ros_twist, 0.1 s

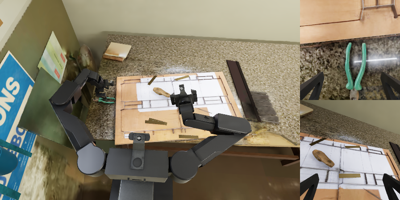R 423 -225 293, 93 -1 -38, 10 -95 28, 100. L 531 291 92, 1 -29 -96, -100 -4 0, 89. Camera -184 -46 1088, 56 1 -83, 5 -100 2

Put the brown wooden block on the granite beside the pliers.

right_twist: {linear: {x: 0.000, y: 0.000, z: 0.000}, angular: {x: 0.00, y: 0.00, z: 0.00}}
right_gripper: {position: 0.099}
left_twist: {linear: {x: 0.028, y: -0.138, z: 0.018}, angular: {x: -0.19, y: 0.00, z: 0.03}}
left_gripper: {position: 0.096}
